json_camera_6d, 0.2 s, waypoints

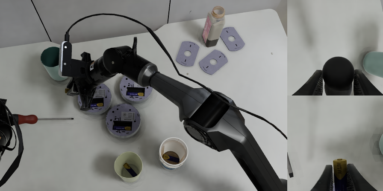R -203 -17 911, -66 32 68, -6 -93 37, 13. L -356 67 830, -17 -29 94, 21 -94 -25, 29. Camera 941, 0 -39 -92
{"right": {"position": [-0.203, -0.017, 0.911], "rotation": [-0.750, -0.207, -0.629, -0.057, -0.926, 0.373], "gripper": 0.013}, "left": {"position": [-0.356, 0.067, 0.830], "rotation": [-0.963, -0.157, -0.219, 0.212, -0.944, -0.254], "gripper": 0.029}}

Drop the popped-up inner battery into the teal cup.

{"right": {"position": [-0.227, -0.033, 0.899], "rotation": [-0.651, -0.262, -0.712, -0.013, -0.935, 0.356], "gripper": 0.000}, "left": {"position": [-0.350, 0.100, 0.843], "rotation": [-0.987, -0.067, -0.149, 0.092, -0.982, -0.164], "gripper": 0.009}}
